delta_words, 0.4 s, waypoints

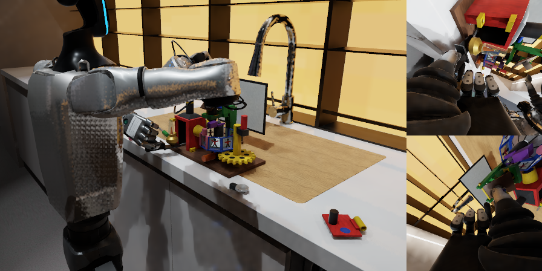R 12 166 861, 53 73 44, 5 49 -87, 25, tips -6 -76 142, -4 -116 143, 3 -82 91, 19 -84 92, 32 -91 85. L -129 341 901, 66 69 28, 44 -6 -90, 14, tips -1 88 136, -1 117 138, 6 89 85, 19 95 85, 32 100 78. Camera 378, 0 33 94, 100 0 0

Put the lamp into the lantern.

R right 0 open 3t500500500i500500500 L right 7 down 8 near 4 ccw 9 tipleft 3 close 14t500500500i500500500m500500500r500500500
